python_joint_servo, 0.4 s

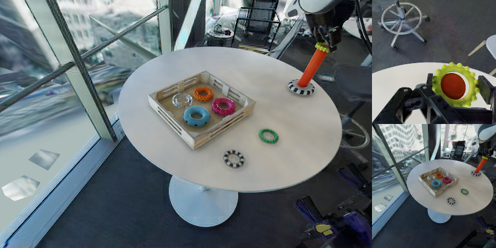R joints -2 37 -10 -84 -33 106 -62, 623 -259 200, -29 -57 -77, -91 42 3, 66. Camera 290 524 479, 60 -34 -73, -48 -88 1
arm.servo_j([-0.038, 0.642, -0.174, -1.471, -0.570, 1.843, -1.088])
arm.gripper.move(0.066)

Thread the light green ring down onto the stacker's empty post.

arm.servo_j([-0.001, 0.790, -0.198, -1.427, -0.637, 1.890, -0.975])
arm.gripper.move(0.046)
